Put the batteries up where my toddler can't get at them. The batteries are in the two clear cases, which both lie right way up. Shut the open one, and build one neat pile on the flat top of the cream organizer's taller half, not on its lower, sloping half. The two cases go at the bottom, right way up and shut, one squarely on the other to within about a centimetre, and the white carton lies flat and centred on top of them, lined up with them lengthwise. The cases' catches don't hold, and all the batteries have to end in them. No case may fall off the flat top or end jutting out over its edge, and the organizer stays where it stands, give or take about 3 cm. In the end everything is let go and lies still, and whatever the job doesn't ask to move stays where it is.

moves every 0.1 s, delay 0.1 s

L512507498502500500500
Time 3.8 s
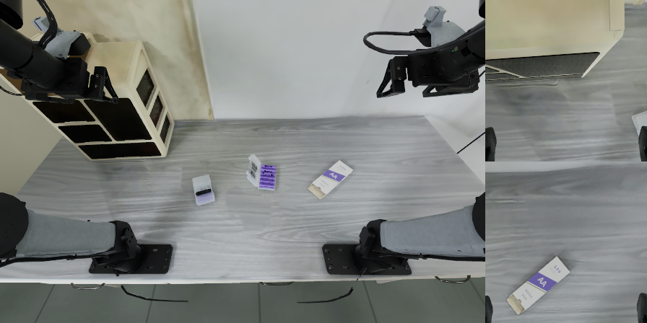C553 R588565344500587549600502498098 L416564345499588548600502498098

L524513497503501500500
L543524494506501499500
L554526494510500499500
L559529495513497498500
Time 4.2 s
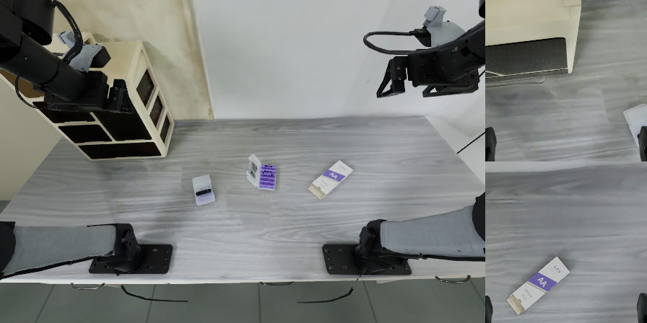C553 R588565344500587549600502498098 L426571342502588548600502492098

L559528499515494498500
L558528504516492497500
L559529506516490496500
L559528506517489495500
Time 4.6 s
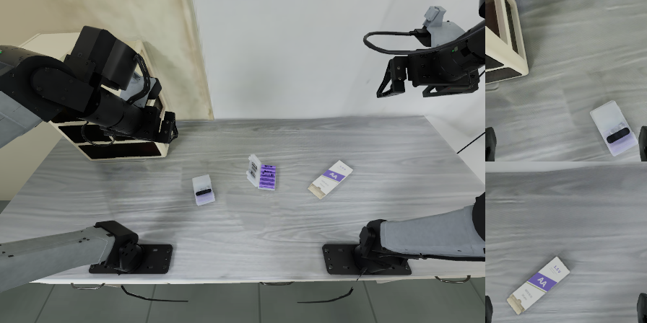C553 R588565344500587549600502498098 L449584337506584554598504483098

L560527506517489494500
L561528506517489494500
L562528506517490493500
L563528505518491493500
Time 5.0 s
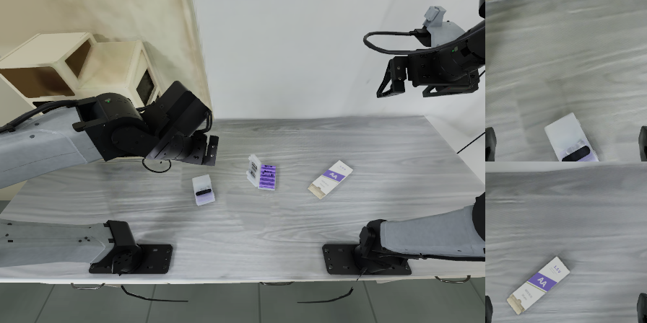C553 R588565344500587549600502498098 L471596334507578563598506482098

L564528504518492492500
L561526503517493492500
L558524502515494492500
L548517503514495492500
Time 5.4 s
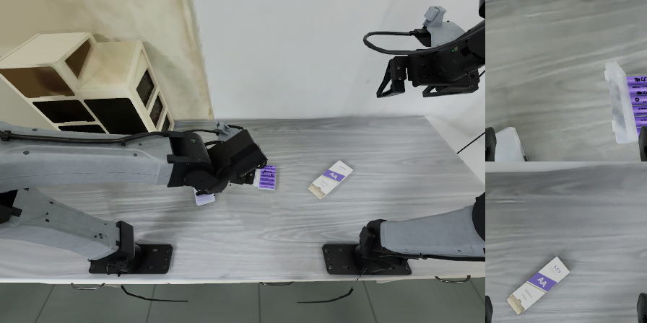C553 R588565344500587549600502498098 L493609332508570571598507483098

L543510504513495492500
L535501505511496492500
L529499505510496493500
L516497504507496495500
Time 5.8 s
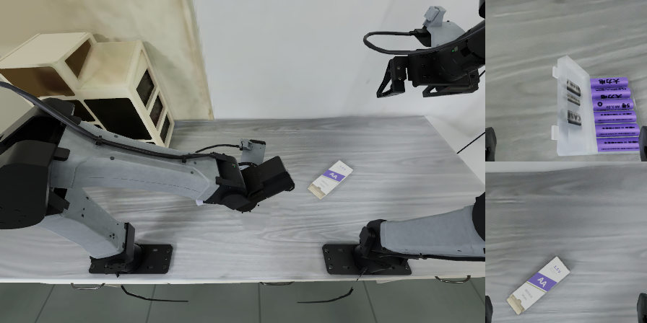C553 R588565344500587549600502498098 L506617331510563577599504484098

L508496504506497497500
L502494504504497499500
L501495504504497499500
L500496503503498500500
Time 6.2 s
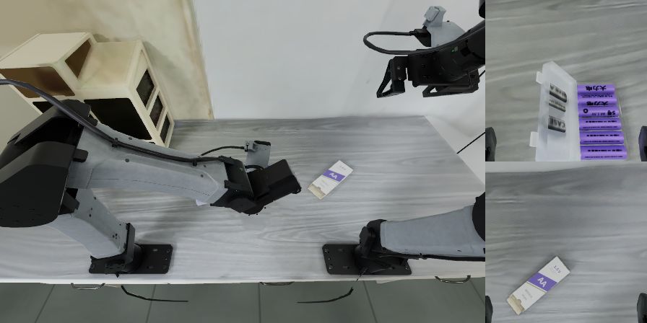C553 R588565344500587549600502498098 L509616332511561579599501485098

L499497502503498500500
L499497502503498501500
L499497502503498501500
L499497502503498501500
L499498502503498501500
L499498502503498501500
L499498502
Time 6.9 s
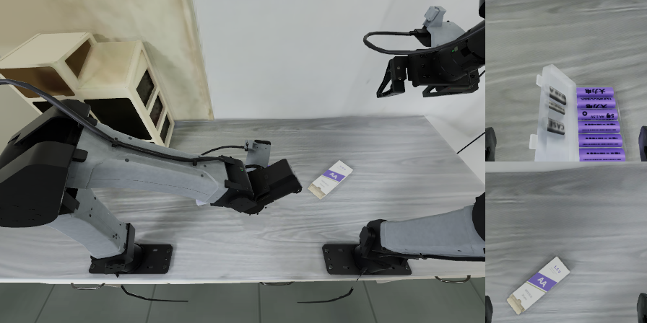C553 R588565344500587549600502498098 L509616332511560580599501485098

hold
hold
L501504505
L502509509
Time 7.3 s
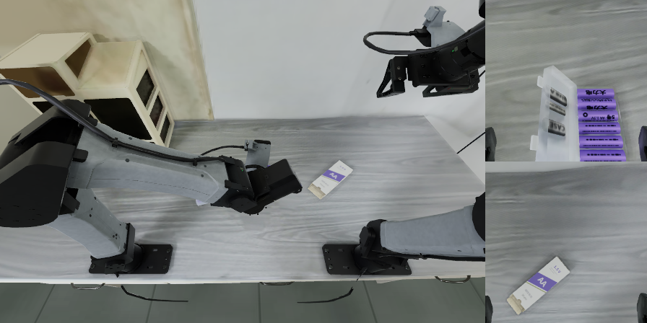C553 R588565344500587549600502498098 L509616332511559580599501486098

L503513512
L504515514501500500500
L502515516
L502517516
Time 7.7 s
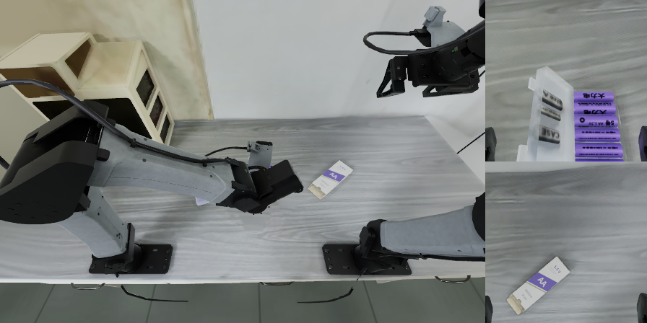C553 R588565344500587549600502498098 L511619335511558581599500487098

L502520514500502502500
L502523513499503502500
L508522510498503502500
L515519507498503502500
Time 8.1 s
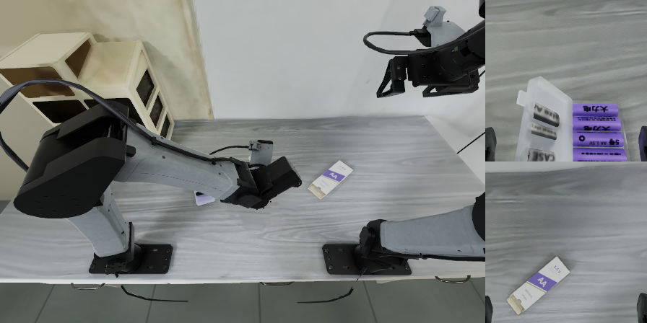C553 R588565344500587549600502498098 L512623339510557582599500487098

L524513502498503501500
L532505499
L534501497
L533503493
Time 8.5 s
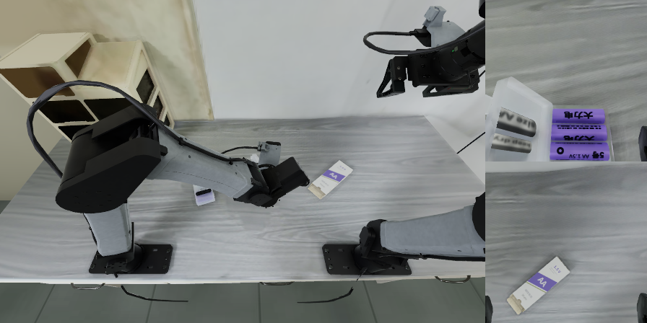C553 R588565344500587549600502498098 L519626341511557581599501486098

L525506492
L519508493499500504500
L499510497499499504500
L482510500499499504500
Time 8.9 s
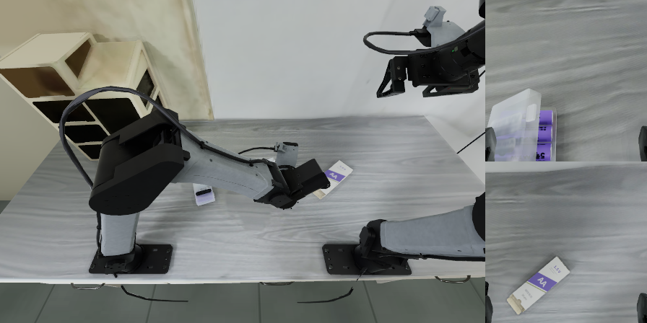C553 R588565344500587549600502498098 L530626340514558581599499484098

L471513502499499504500
L471511503
L480500506
L491496506501500496500
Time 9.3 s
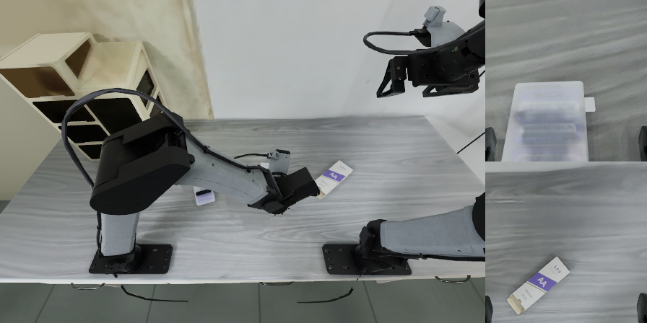C553 R588565344500587549600502498098 L522633339509560580599505485098

L498498504501500496500
L499502502501501497500
L498503501
L496507501
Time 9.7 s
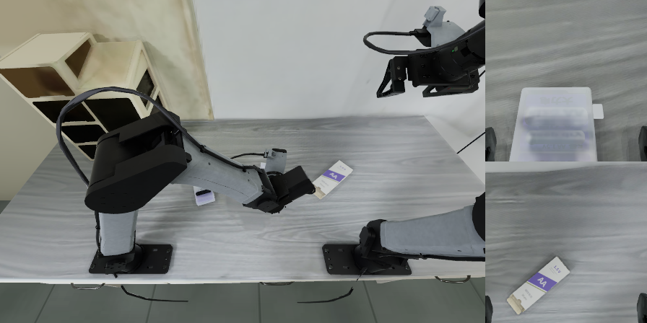C553 R588565344500587549600502498098 L522633340511558581599501485098

L496509501
L496511501
L495512501
L495512500499500503500
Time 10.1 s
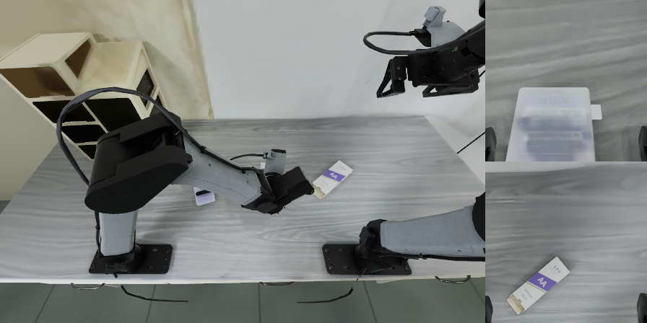C553 R588565344500587549600502498098 L522633340513557581599499485098

L494512500499500503500
L494510500499500503500
L494509500499500503500
L494508500499500503500
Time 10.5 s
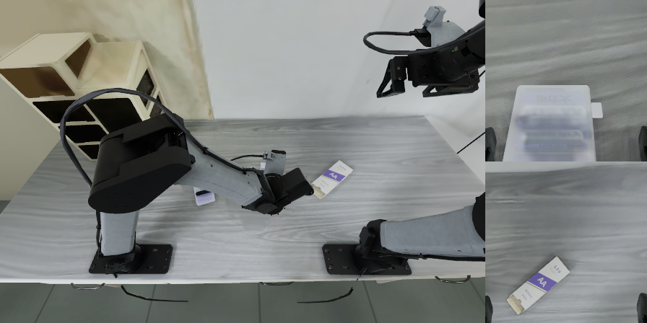C553 R588565344500587549600502498098 L522634340513557581599499485098

L494508500499501503500
L494508500499501503500
L494508500
L494508500499500503500
L494508500499500503500
L494508500499500503500
L494508500499500503500
L494507500
L494507500
L494508500499500503500
L494508500499500503500
L495508500
L494507500
L494508500
L495507500
L495507500
L495507500
L495507500
L494507500
L495507500
L496505501
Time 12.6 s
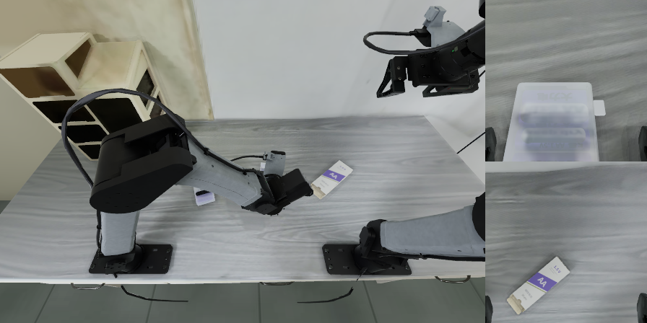C553 R588565344500587549600502498098 L522635340512558581599500485098

L497503501
L497503501
L497502500
L498502500
L494508501
L491514501
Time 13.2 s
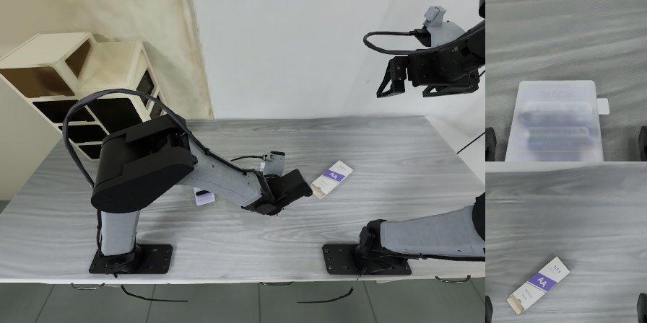C553 R588565344500587549600502498098 L521635340512558581599501485098

L491513501499500501460
L496508502499501500460
L496508500498501502467
L498508499498501501487
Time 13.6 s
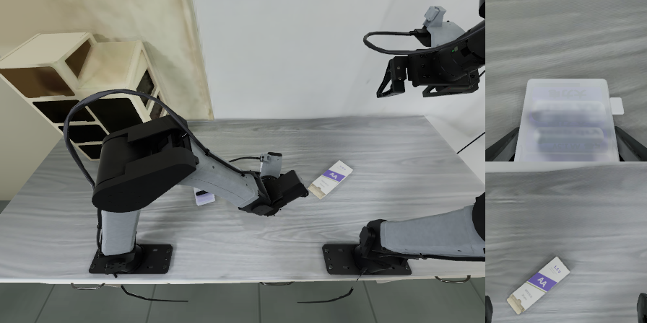C553 R588565344500587549600502498098 L520637341511557582599500486058

L498508498498501502490
L497508498498501502491
L497508498498501502491
L498508498
L498508498
L498495498
L497482498
L493463500
L491444502
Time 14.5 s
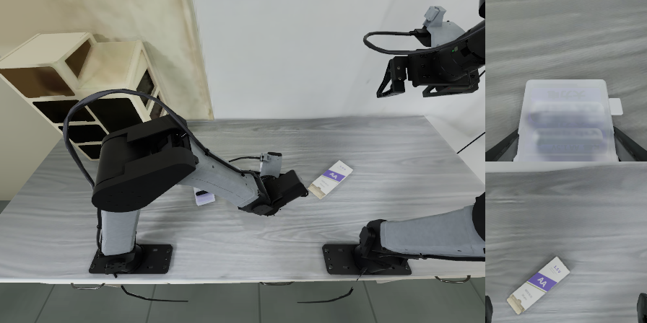C553 R588565344500587549600502498098 L519636340511558581599502485056

L481429509500499498490
L473421516501498496490
L463423520502497496490
L456429520502497498490
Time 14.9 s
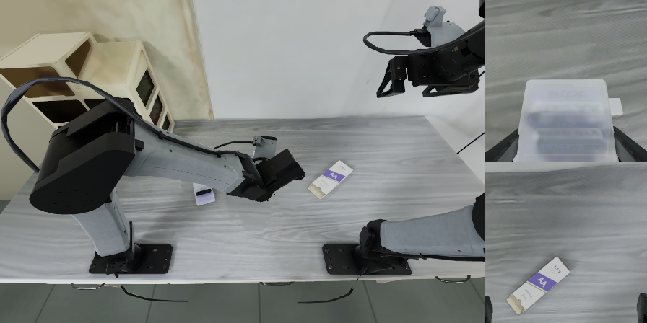C553 R588565344500587549600502498098 L512619343509559580599502487056

L453437517501498500490
L452441515500499501490
L453442514500499501490
L454440514500499501490
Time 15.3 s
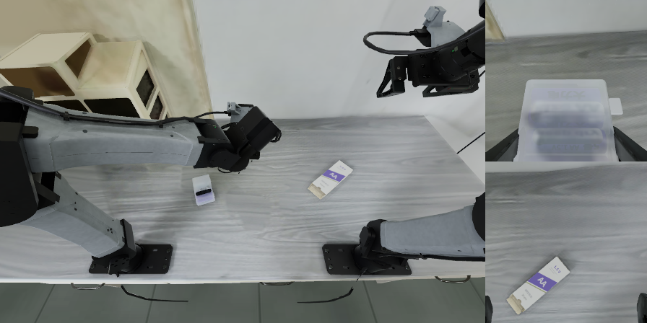C553 R588565344500587549600502498098 L497601350505558581600501492056

L456436515
L458431516502500498490
L456430516502500498490
L455431515503500498490
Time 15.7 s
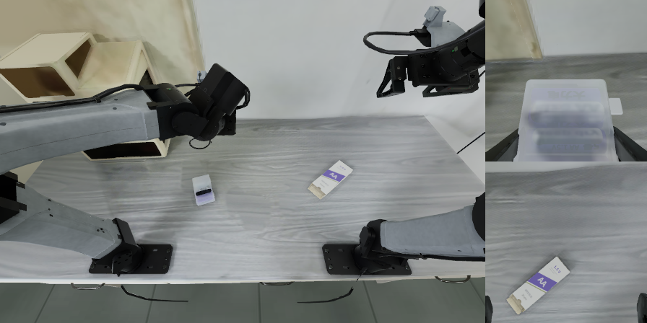C553 R588565344500587549600502498098 L481585357500560580600503497056

L453435514502501498490
L451438513502502498490
L449441512503503498490
L450442511503503498490
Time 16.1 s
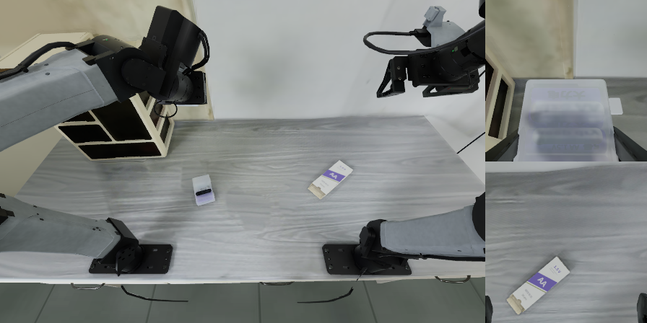C553 R588565344500587549600502498098 L464570364496560580600503503056

L457448508504504497490
L465453506505506497490
L471459505505507497490
L482466502505507497490
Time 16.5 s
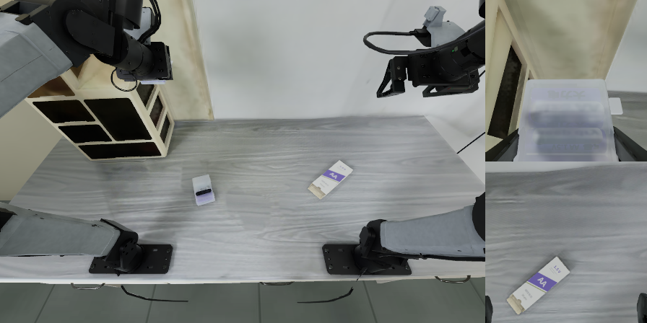C553 R588565344500587549600502498098 L446559369493561579600503506056

L481464503506506497490
L479464506507506497490
L472463509507505497490
L479467508507504498490
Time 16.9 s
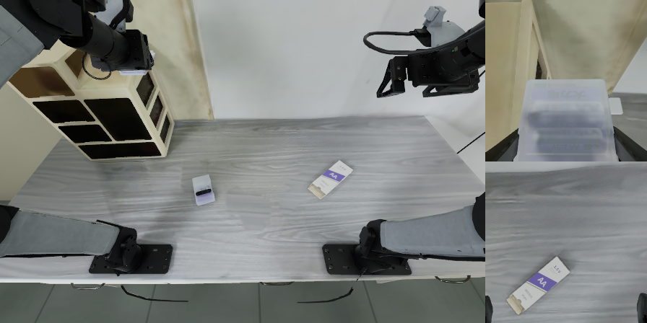C553 R588565344500587549600502498098 L436554370494562578600502506056

L481468508507505498490
L479469508507506498490
L471466510508505498490
L477468508508505499490
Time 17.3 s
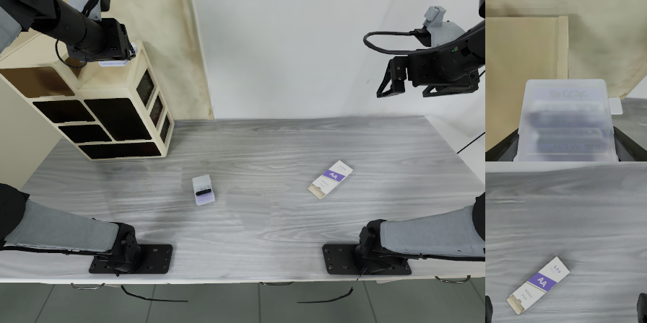C553 R588565344500587549600502498098 L425551373494563577600501507056

L480469507509506499490
L479470508509507499490
L472469510509506499490
L478469509509505500490
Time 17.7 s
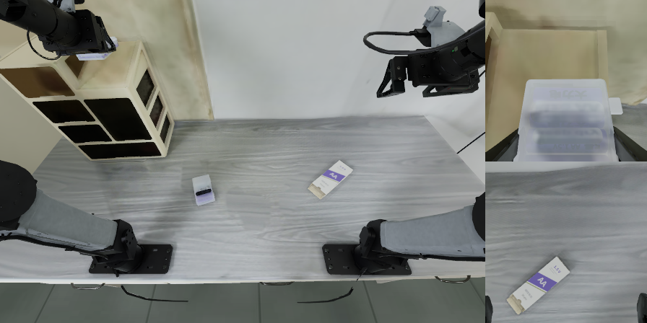C553 R588565344500587549600502498098 L414548376493563577600500508056

L480470508509507500490
L479472508509507500490
L472471509509507500490
L478473508509506501490
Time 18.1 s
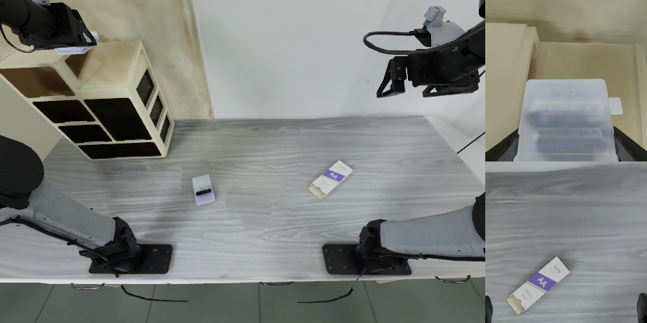C553 R588565344500587549600502498098 L402546378493563577600499509056

L480474508509507501490
L481475507509507501490
L479473508509507501490
L483475506509506502490
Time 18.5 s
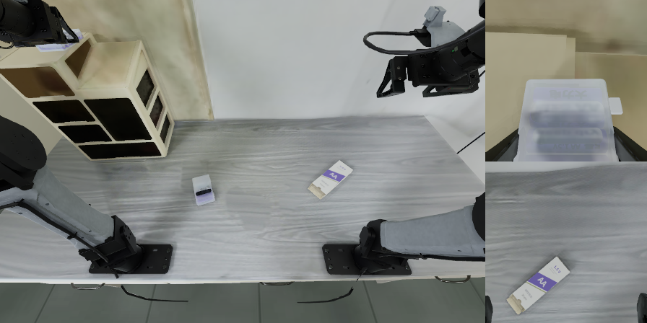C553 R588565344500587549600502498098 L391545381494563577600499509056

L489477506509506502490
L494478505508507501490
L494475505509507501490
L492475505509506502490
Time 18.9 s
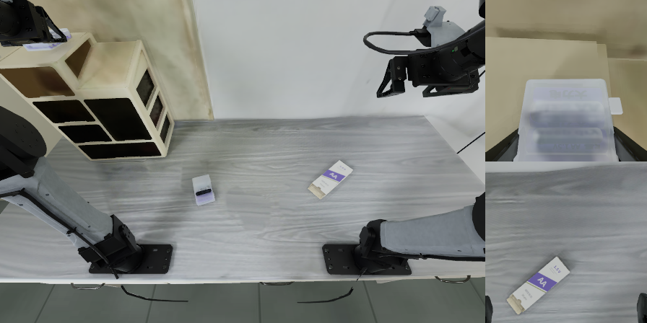C553 R588565344500587549600502498098 L383545382494563577600498509056

L496478503509505502490
L502478502508505502490
L503477503509505502490
L501477504509505502490
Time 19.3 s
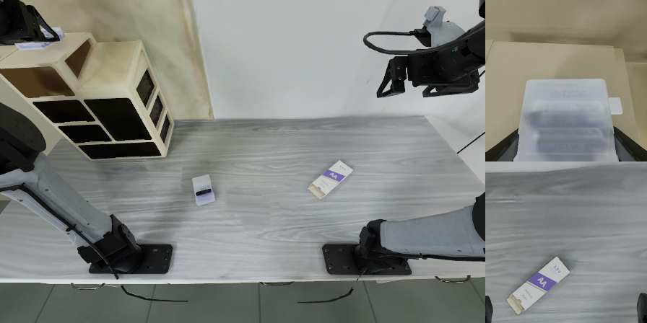C553 R588565344500587549600502498098 L380545383494563578600498509056

L498477504509505502490
L497477505509505502490
L499477504508505502490
L503477503508505502490
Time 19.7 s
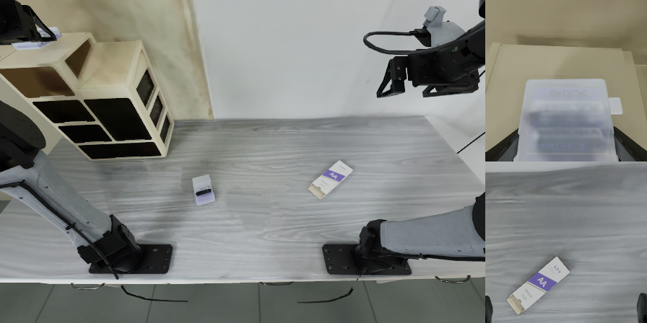C553 R588565344500587549600502498098 L377545383495562578600498508056

L507477502508505502490
L508478501508505501490
L508477501508504501490
L507477502509504502490
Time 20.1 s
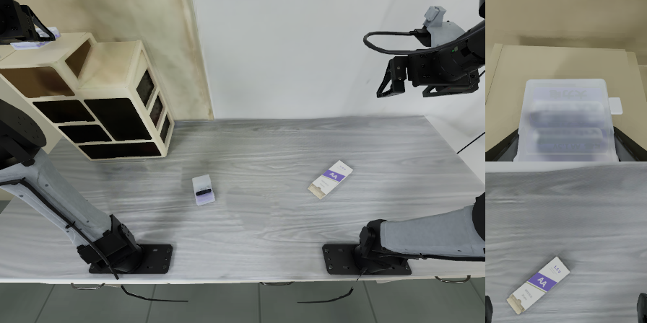C553 R588565344500587549600502498098 L376545384495563578600498508056

L507477502509504502490
L506477502509504502490
L506477502509504502490
L506477502509504502490
L506477502509504502490
L506477502509504502490
L505478502508503502490
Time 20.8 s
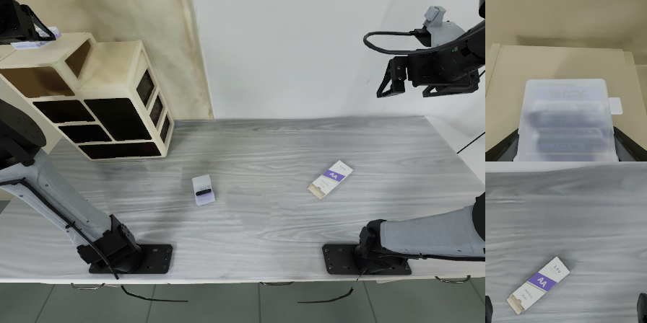C553 R588565344500587549600502498098 L377545384496562578600497507056

L504480501507503503490
L504482500506502503490
L503486499505501502490
L502487499504500502490
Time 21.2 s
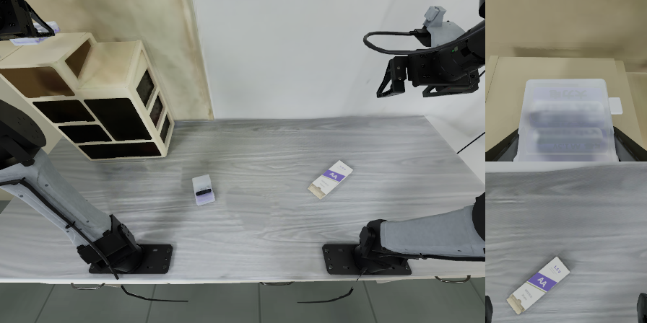C553 R588565344500587549600502498098 L378543384498559580600497504056

L502488498504500502490
L502489498503500502490
L502489497503500502490
L502490497503500502490
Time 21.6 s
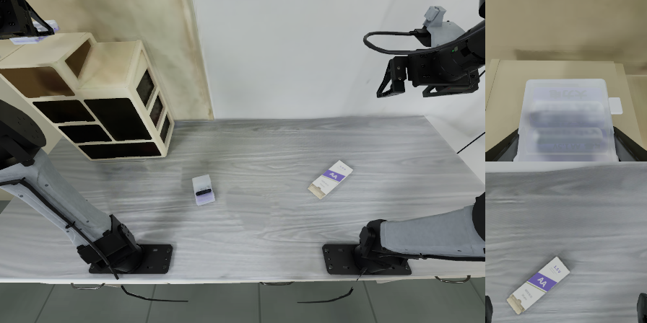C553 R588565344500587549600502498098 L377542385498559581600498504056

L502490497503500502490
L503490497503500502490
L503490497
L503490497
L503490497
L503490497
L503496497502500501490
L503503497501500501490
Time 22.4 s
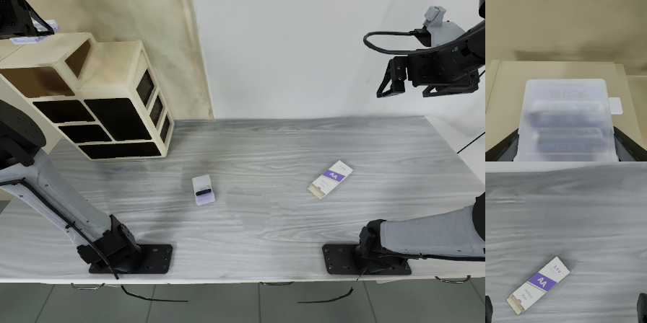C553 R588565344500587549600502498098 L377542385498559581600498504056

L504507497500500501490
L503506498
L503500499502500503490
L503497499503500504490
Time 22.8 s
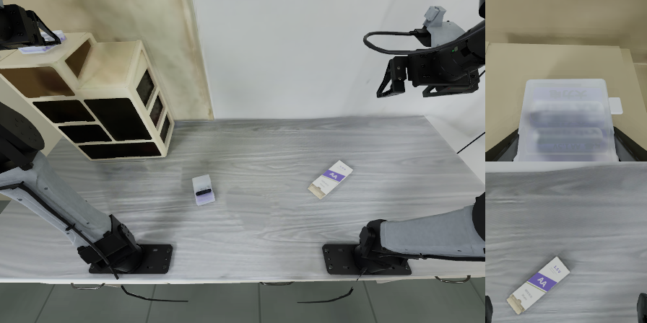C553 R588565344500587549600502498098 L378548385499561579600496504056

L503499499502500503490
L502500498501500503490
L501503498
L501506498
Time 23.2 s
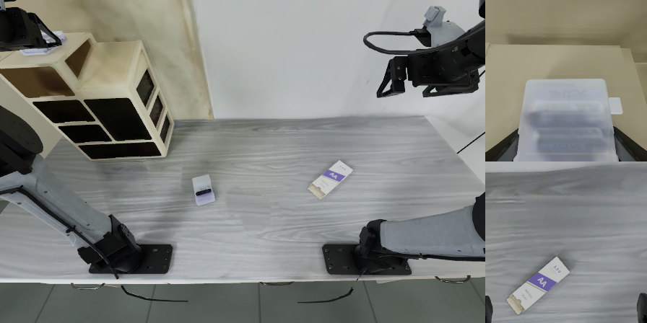C553 R588565344500587549600502498098 L378548385498559581600498504056

L502506498
L503505497
L503505497
L502505497
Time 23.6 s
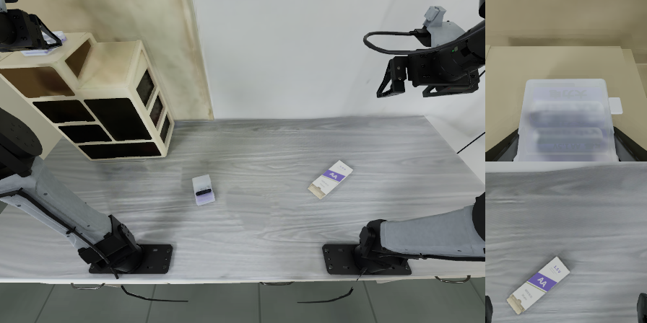C553 R588565344500587549600502498098 L377548385498558581600499504056

L502505497
L503505497
L503505497
L503505497
L502505497
L502505497
L502505497
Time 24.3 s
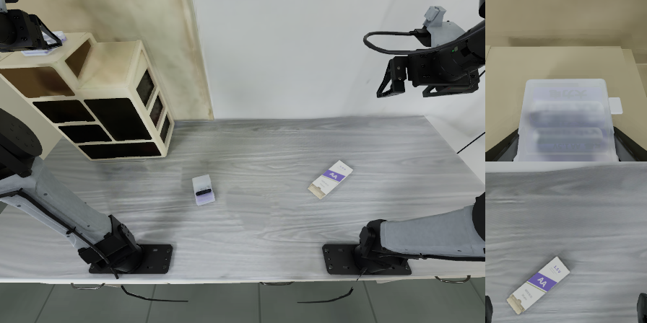C553 R588565344500587549600502498098 L377548385497558582600499504056

L502505497
L502505497
L502505497
L502505497
L502504497
L502504497
L501505497
